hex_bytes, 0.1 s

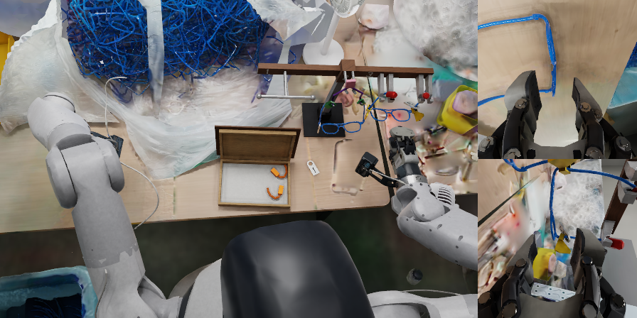R 432 985 425, -3 24 97, 4 -97 24, 44. L -432 1078 356, 1 98 -21, 0 -21 -98, 40. Camera 1144, 0 94 34, 100 0 0

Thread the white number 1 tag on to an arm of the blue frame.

800800800800800800A588087E384F800800800AAF
